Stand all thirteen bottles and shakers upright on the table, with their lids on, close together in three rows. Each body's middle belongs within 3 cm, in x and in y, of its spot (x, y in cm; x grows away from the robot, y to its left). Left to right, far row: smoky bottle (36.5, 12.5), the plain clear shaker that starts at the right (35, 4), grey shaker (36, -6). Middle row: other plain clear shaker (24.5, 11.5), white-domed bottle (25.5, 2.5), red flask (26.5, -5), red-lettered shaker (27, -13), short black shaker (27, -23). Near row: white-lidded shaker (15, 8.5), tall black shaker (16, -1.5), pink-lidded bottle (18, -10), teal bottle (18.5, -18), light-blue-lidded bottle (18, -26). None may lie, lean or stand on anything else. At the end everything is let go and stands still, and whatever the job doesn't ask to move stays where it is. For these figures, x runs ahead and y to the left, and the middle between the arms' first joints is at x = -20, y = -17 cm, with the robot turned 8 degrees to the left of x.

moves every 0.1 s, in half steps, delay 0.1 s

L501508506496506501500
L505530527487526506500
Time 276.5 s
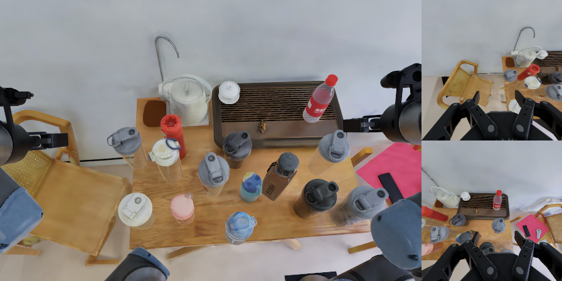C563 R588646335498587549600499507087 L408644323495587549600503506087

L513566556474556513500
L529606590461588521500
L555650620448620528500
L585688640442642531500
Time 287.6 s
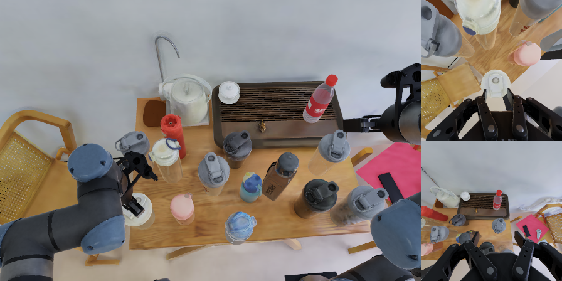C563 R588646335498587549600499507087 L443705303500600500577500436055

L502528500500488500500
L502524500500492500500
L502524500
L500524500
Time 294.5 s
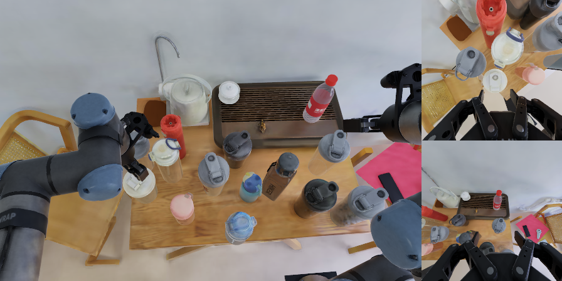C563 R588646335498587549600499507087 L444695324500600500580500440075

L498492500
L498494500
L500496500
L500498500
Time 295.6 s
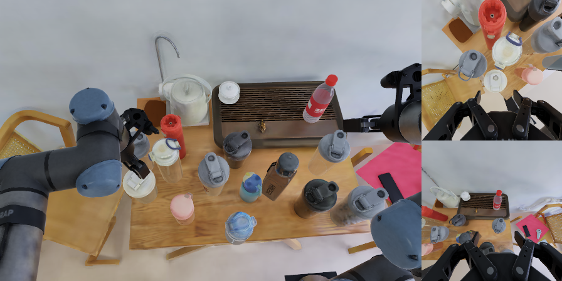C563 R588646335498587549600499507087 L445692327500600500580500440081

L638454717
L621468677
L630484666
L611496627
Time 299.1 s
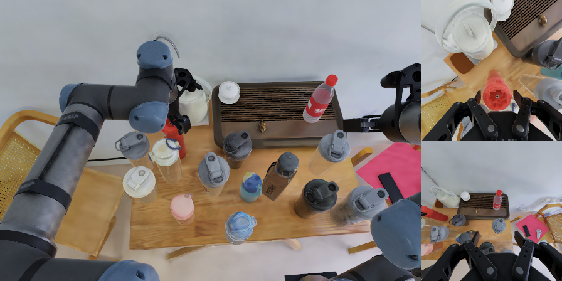C563 R588646335498587549600499507087 L469699362500600500581500441081

hold
L498502502500500500460
L498502500500500500460
L498490500500500500460
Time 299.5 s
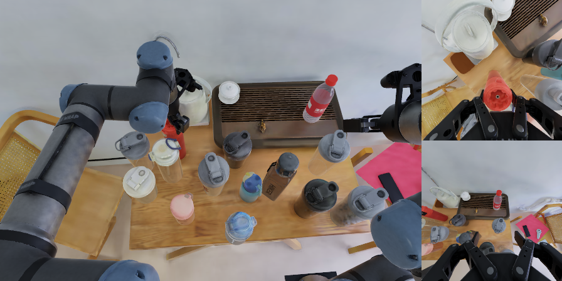C563 R588646335498587549600499507087 L469699362500600500581500441063

L500478500500500500460
L500470500
L500470502
L500476502
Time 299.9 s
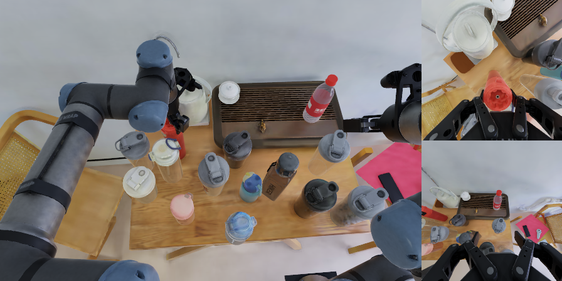C563 R588646335498587549600499507087 L469699362500600500581499441063

L500484502
L500490500
L500492500
L500494500
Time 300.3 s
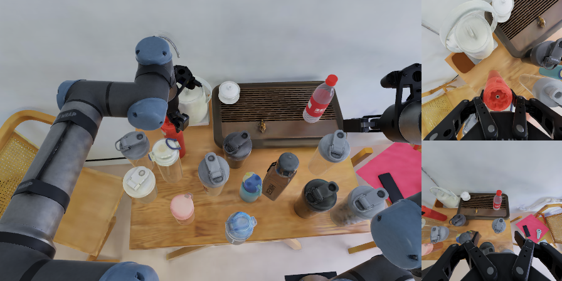C563 R588646335498587549600499507087 L469697362500600500581500441063

L500494502
L500496502
hold
hold
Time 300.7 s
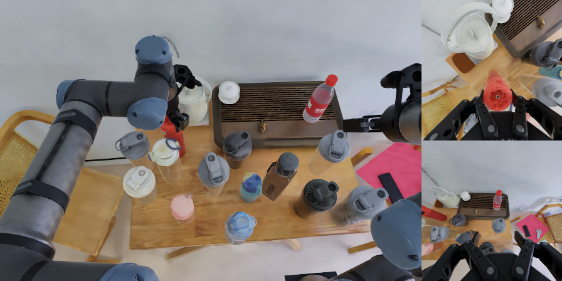C563 R588646335498587549600499507087 L469696362500600500581500441063

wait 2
L510500497
L523498495
L535496494
L543494491
L547494492
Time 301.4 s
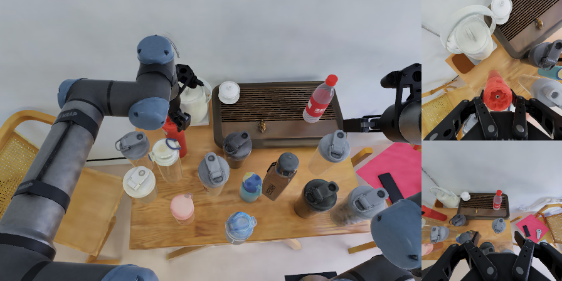C563 R588646335498587549600499507087 L471695362500600500581500441063

L549496492
L549496492
L541498493
L539498491
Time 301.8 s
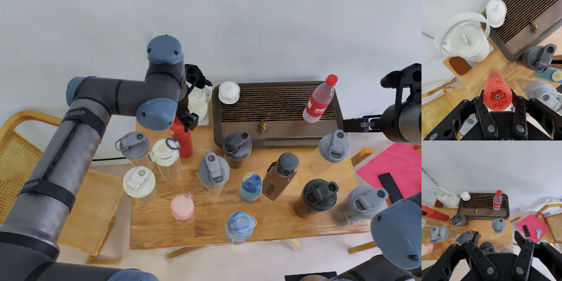C563 R588646335498587549600499507087 L476694361500600500581500441063

L540500489
L537504480
L534508474
L528512467
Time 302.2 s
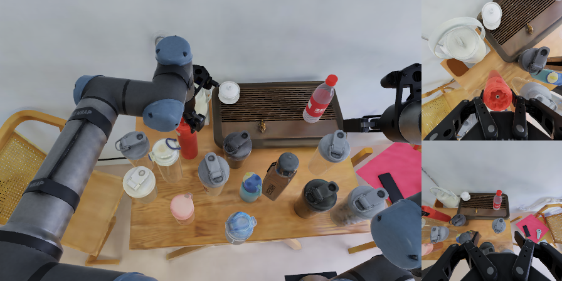C563 R588646335498587549600499507087 L481694360500600500581500441063

L523514463
L518520468
L514526471
L510528481
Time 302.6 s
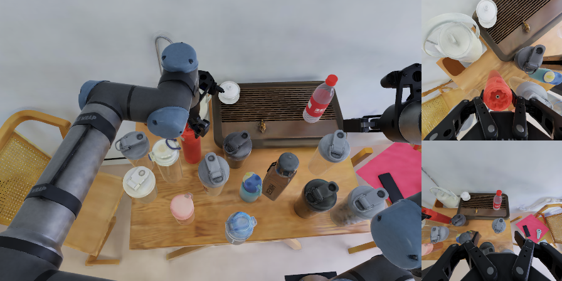C563 R588646335498587549600499507087 L484695356500600500581500441063

L508528487
L505522493
L503516494
L502512496500500500514
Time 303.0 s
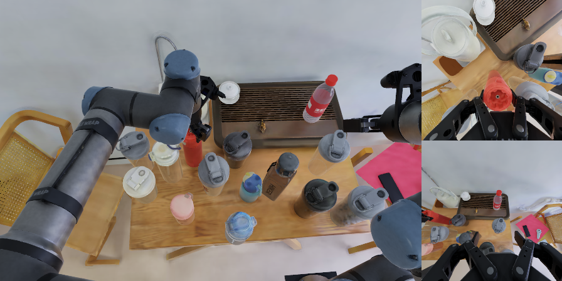C563 R588646335498587549600499507087 L485698355500600500581500441063

L502508498500500500512
L502506498500500500512
L502504498500500500512
L500492498498500500510
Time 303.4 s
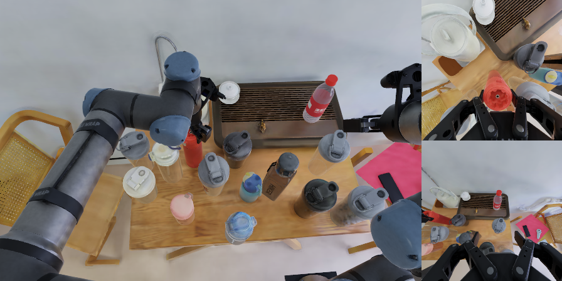C563 R588646335498587549600499507087 L485699354500600500581500441071

L500480498
L500468498
L500456500
L500450500
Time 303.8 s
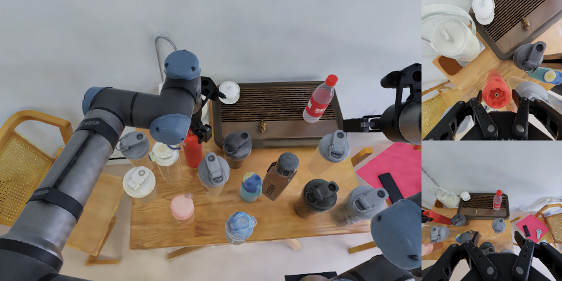C563 R588646335498587549600499507087 L485698354500600500581500441075

L500448500
L500448500
L500454500
L500454502500500500475
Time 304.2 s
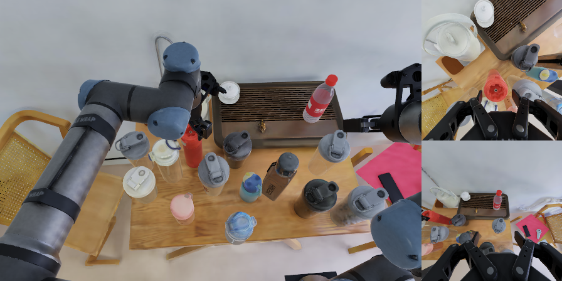C563 R588646335498587549600499507087 L485692354500600499581499441075

L500452502500500500475
L500462502502500500475
L500472500
L500482500502500500490
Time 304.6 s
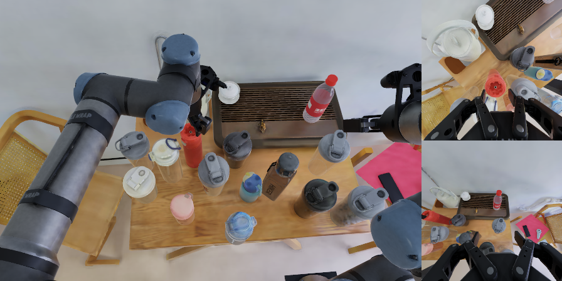C563 R588646335498587549600499507087 L485687354500600500581499441055

L500490500
L500494500
L500496500
hold
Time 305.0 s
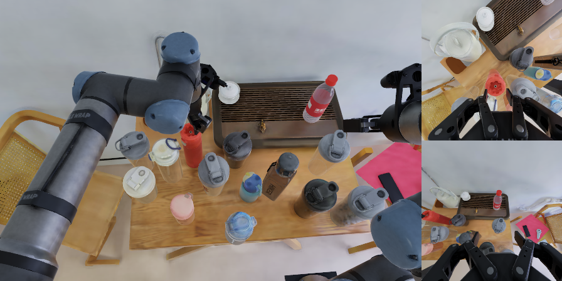C563 R588646335498587549600499507087 L485686354500600500581500441050

hold
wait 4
L500488500
L500476500
L500476500
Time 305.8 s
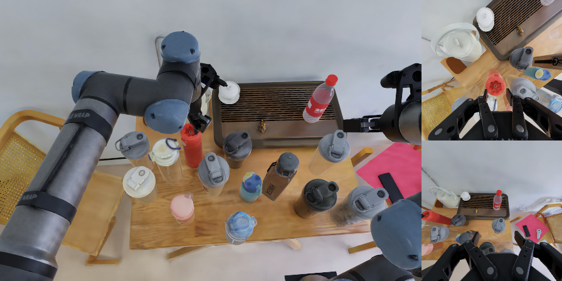C563 R588646335498587549600499507087 L485685354500600500581500441050

L500480500
L500486500
L500492500
hold
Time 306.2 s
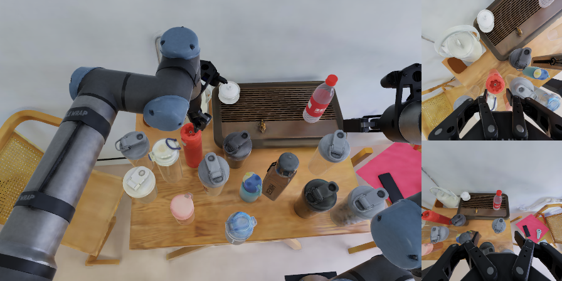C563 R588646335498587549600499507087 L485682354500600500581500441050

hold
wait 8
L543516508498512500500
L645552514498536500500
L749592511500560500500
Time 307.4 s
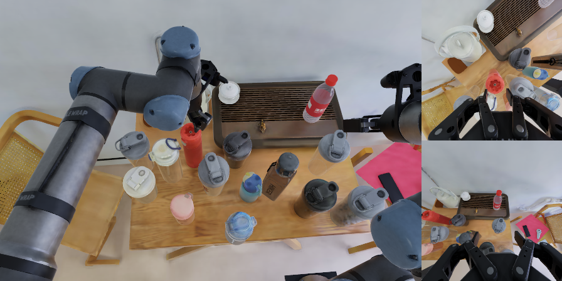C563 R588646335498587549600499507087 L485682354500600500581500441050

L729584509500556500500
L726586496500554500500
L656560492500536500500
L600538492500524500500
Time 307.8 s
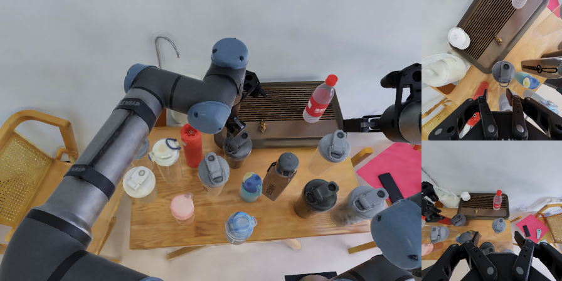C563 R588646335498587549600499507087 L512692356500600500565500424050

L557522495500512500500
L529510498500506500500
L514504500
L506502501
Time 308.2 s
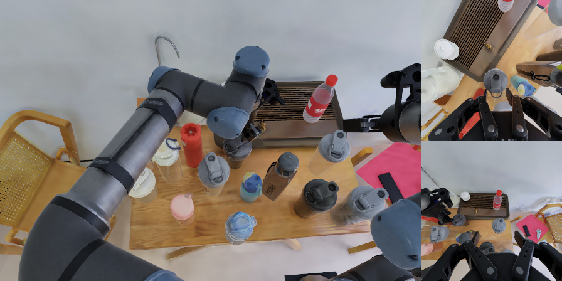C563 R588646335498587549600499507087 L521696355500600500559500420050

hold
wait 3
L498508500500496500500
L498518500500492500500
L498528500500492500500
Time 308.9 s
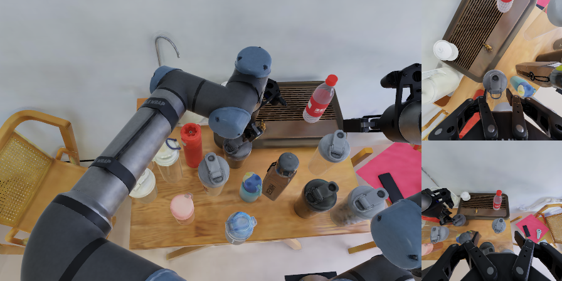C563 R588646335498587549600499507087 L522696355500600500559500419050

L498538500500494500500
L498542500
L498544500
L498542500
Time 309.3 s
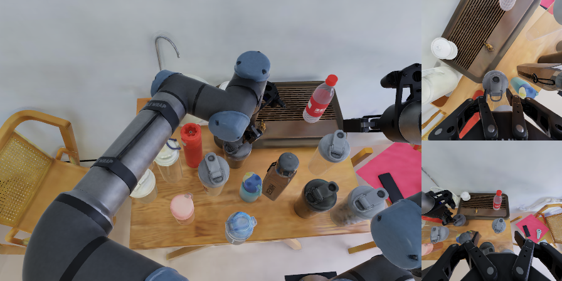C563 R588646335498587549600499507087 L522700355500600500561500421050

L498540500
L498538500
L496534499
L496532499
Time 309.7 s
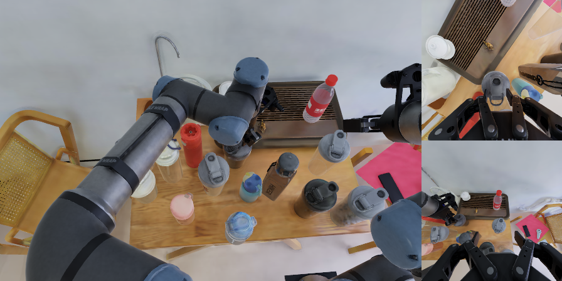C563 R588646335498587549600499507087 L522704355500600500561500421050

L496526498
L498524498
L498522498
L498520500
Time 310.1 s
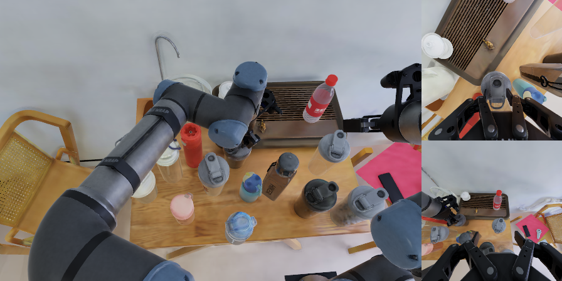C563 R588646335498587549600499507087 L522707355500600500561500421050

L498516500
L498514500
L498510498500498500460
L498508498500498500460
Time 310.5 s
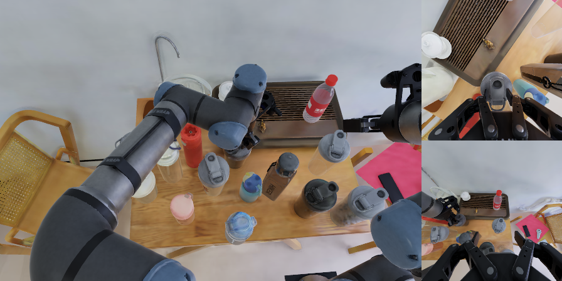C563 R588646335498587549600499507087 L522709355500600500561500421050

L498506498500498500460
L498504498
L498502500498500500465
L498504498498500502466
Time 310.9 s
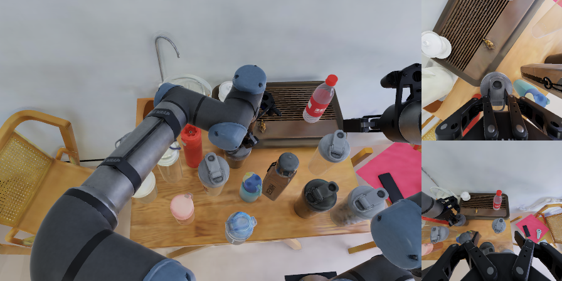C563 R588646335498587549600499507087 L522710355500600500562500421034

L498490498498500502466
L498478498
L498472498
L498474500
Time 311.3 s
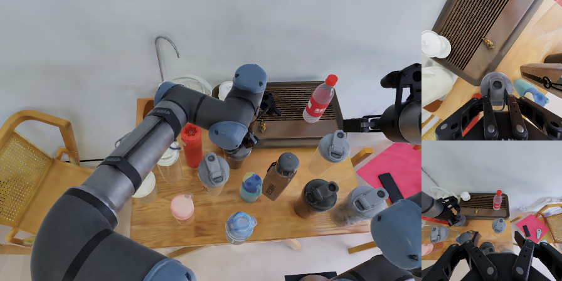C563 R588646335498587549600499507087 L522709355500600499562500421034

L500478500
L500484500
L500490500
L500492500
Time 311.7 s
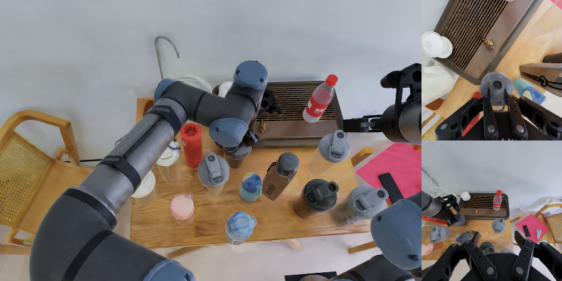C563 R588646335498587549600499507087 L522707355500600499562499421034

L500494500
L500496500
hold
hold
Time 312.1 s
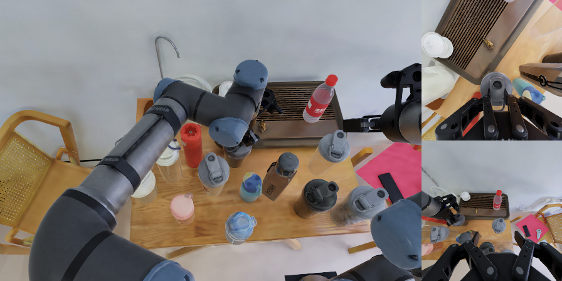C563 R588646335498587549600499507087 L522707355500600499562500421034

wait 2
L511500495
L521500491
L532500486
L538502485
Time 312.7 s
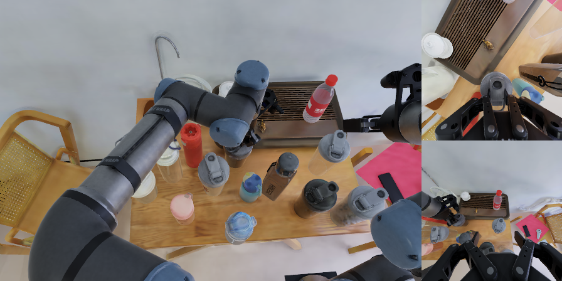C563 R588646335498587549600499507087 L523706354500600500562500421034

L543504481
L534504484
L534504484
L534506486
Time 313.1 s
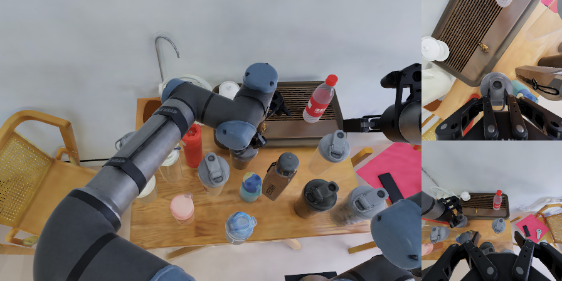C563 R588646335498587549600499507087 L528706352500600500562500421034

L530514488
L526520489
L519524492
L513524496
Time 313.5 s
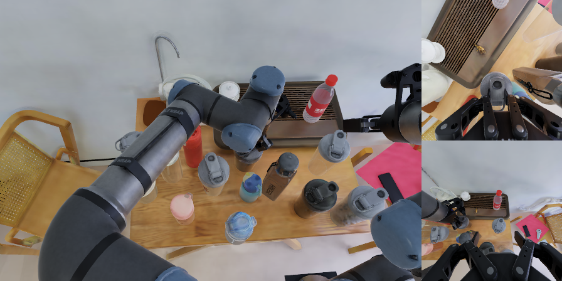C563 R588646335498587549600499507087 L531707351500600500562500421034

L506522497
L502520498
L500514498500500500515
L500512498500500500515
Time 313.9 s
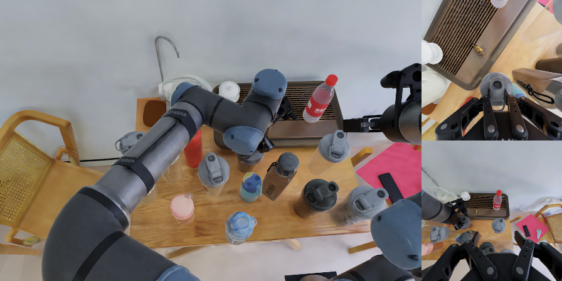C563 R588646335498587549600499507087 L532709351500600500562500421034

L500510498500500500515
L500508500500500500515
L500494500500500500511
L500480500
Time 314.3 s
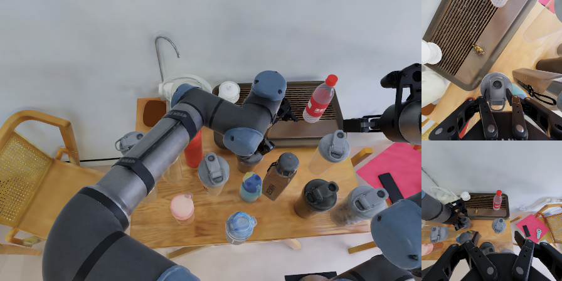C563 R588646335498587549600499507087 L532710351500600500562500421049

L500468500
L500456500
L500456500
L500454500
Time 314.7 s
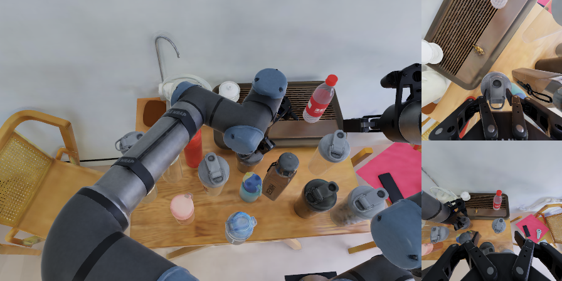C563 R588646335498587549600499507087 L532708350500600500562500421049

L500452500
L500462500
L500470500
L500480500
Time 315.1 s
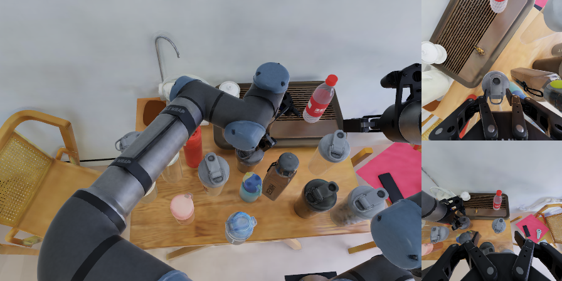C563 R588646335498587549600499507087 L532703350500600500562500421049

L500486500
L500490500
L500492500
L500494500
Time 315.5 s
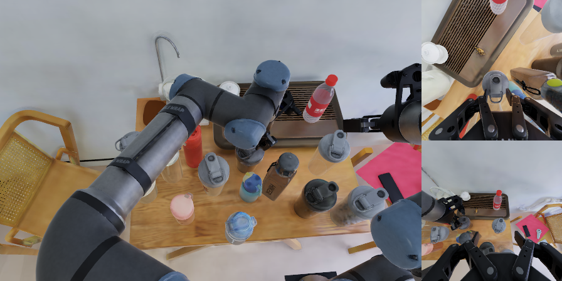C563 R588646335498587549600499507087 L532701350500600500562500421049

hold
hold
hold
hold
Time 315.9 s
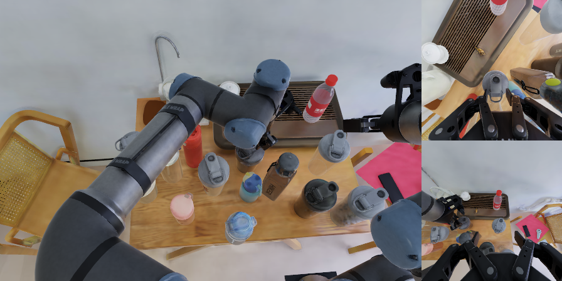C563 R588646335498587549600499507087 L532700350500600500562500421049

hold
L496500499500496500500
L489498495500488500500
L475492489500474500500
L460486479500458500500
L443480471500440500500
L430476463498426500500
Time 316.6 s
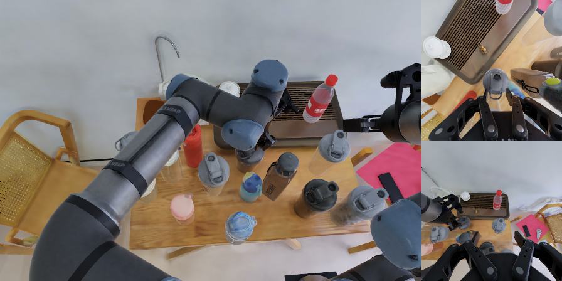C563 R588646335498587549600499507087 L530699349500600500569500427049

L419474453498412500500
L412474447498404500500
L409476440500396500500
L409478436500394500500
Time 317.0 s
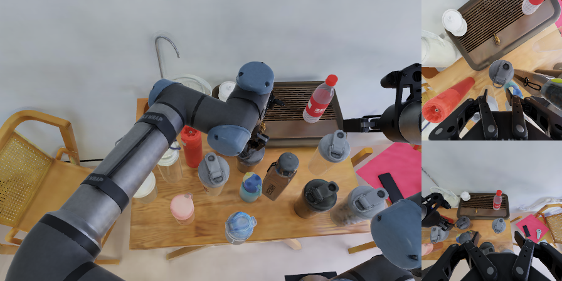C563 R588646335498587549600499507087 L521696344500600500589500455049

L412480434500394500500
L415484437500398500500
L423488440500406500500
L432492445500418500500
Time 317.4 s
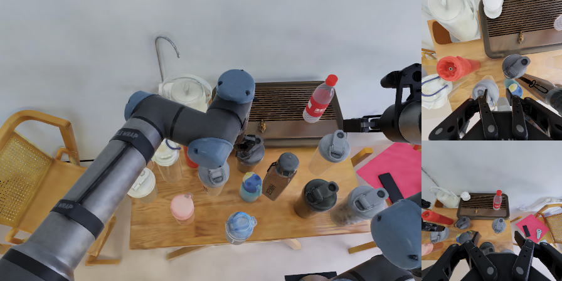C563 R588646335498587549600499507087 L511693336500600500600500497049

L443496455500432500500
L458498464498450500500
L473500476498468500500
L484502486498482500500
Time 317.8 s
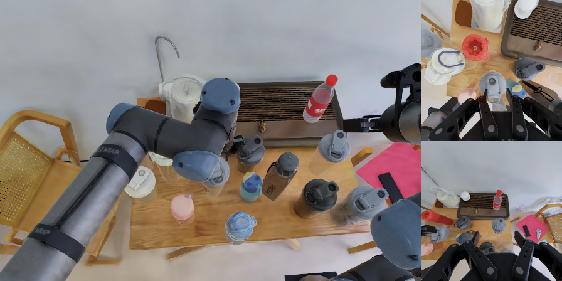C563 R588646335498587549600499507087 L504692331500600500597500525049

L493502493500490500500
L497502496
L498502498
hold
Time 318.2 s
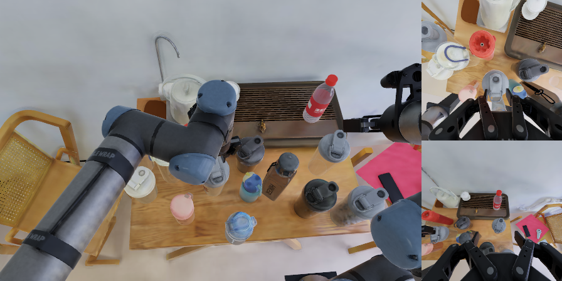C563 R588646335498587549600499507087 L502692330500600500595500532049

hold
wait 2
L500512502
L500520502
L500520502
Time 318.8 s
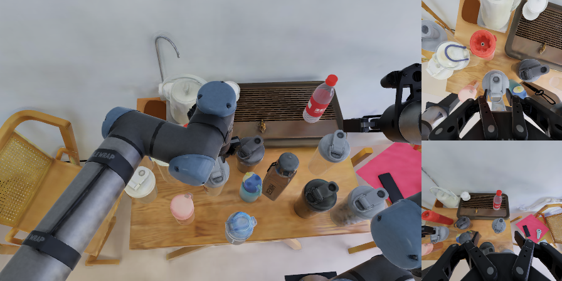C563 R588646335498587549600499507087 L502692329500600500595500533049

L500526502
L500528502
L500526500
L500526500
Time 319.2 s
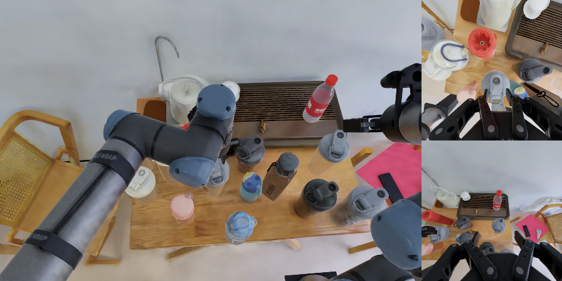C563 R588646335498587549600499507087 L502695330500600501594500533049

L500526500
L500526500
L500522500
L500520500
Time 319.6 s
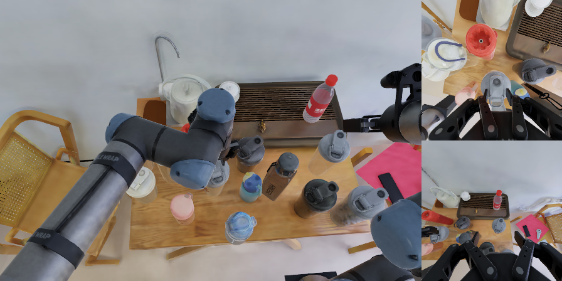C563 R588646335498587549600499507087 L502698330500600501594500533049

L500520500
L500518500
L500516502
L500514502
